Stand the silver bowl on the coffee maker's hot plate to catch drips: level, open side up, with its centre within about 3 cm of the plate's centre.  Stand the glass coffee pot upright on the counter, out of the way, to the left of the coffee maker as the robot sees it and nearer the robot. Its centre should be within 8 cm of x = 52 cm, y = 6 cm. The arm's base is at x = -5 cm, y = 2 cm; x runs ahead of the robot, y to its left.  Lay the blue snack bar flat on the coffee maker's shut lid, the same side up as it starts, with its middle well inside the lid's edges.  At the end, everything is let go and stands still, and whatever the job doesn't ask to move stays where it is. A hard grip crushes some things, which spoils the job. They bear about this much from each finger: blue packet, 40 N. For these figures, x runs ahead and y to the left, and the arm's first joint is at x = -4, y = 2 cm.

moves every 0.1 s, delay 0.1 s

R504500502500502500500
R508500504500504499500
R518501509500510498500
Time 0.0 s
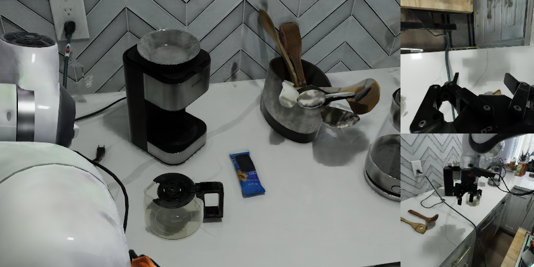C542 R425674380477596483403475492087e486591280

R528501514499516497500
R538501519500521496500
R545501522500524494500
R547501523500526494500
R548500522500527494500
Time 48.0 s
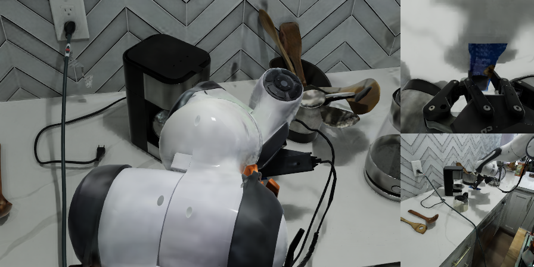C542 R530707457493592540402500482042e496603329

hold
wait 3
R500493501
R499487501
R497468502
R495452503
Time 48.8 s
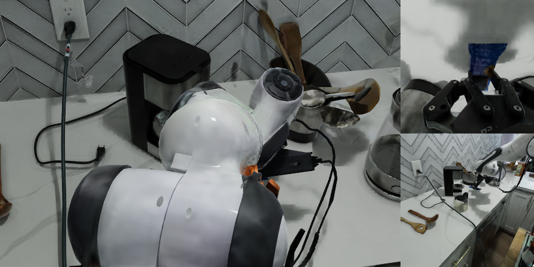C542 R530706456494592540402501482042e496602328

R493435504
R492424505
R492420506
R492420507
R493422508
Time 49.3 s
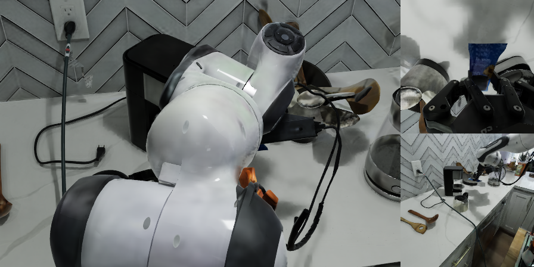C542 R527678457494591540402501482042e494598320

R493424509
R490426512
R486427516
R474435524
R463442532
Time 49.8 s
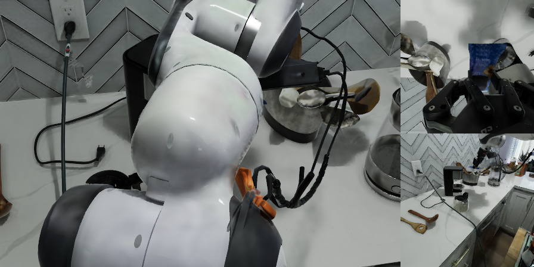C542 R524652458493591540402501482042e493596317

R457463537
R456482542
R458497544
R471504537
R471509536
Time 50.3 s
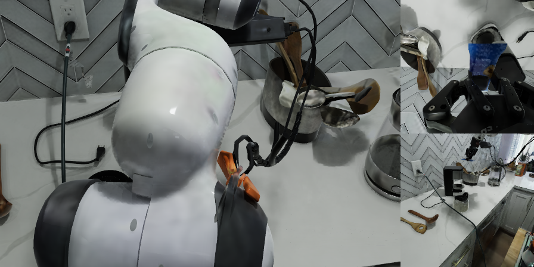C542 R508638466493591540402501482042e491599322

R469511535
R463512535
R469510530
R468512531
R469513531
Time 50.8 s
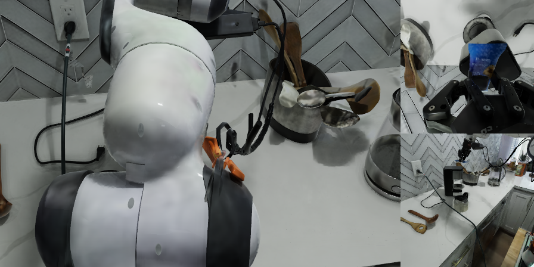C542 R497641474494592540402501482042e489602329

R469514531
R471514530
R478516526
R485517522
R490517519
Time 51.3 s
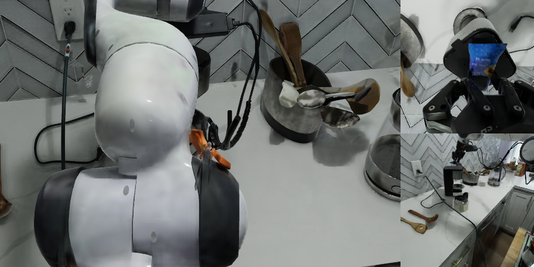C542 R487646479494592539402501482042e487606335

R492515518
R492514517
R492512516
R493513514
R494513513
